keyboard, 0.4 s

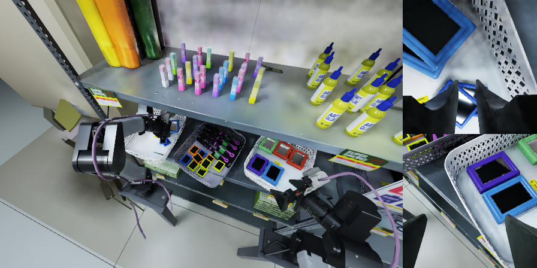R 297 550 191, -37 34 86, 92 0 40, 87. L -184 651 513, 48 72 50, 74 -2 -67, 18. Camera 700, 0 79 62, 100 0 0

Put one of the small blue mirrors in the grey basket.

R> d1 x1 L> a7 r1 s1 k2 q15 j1 z19
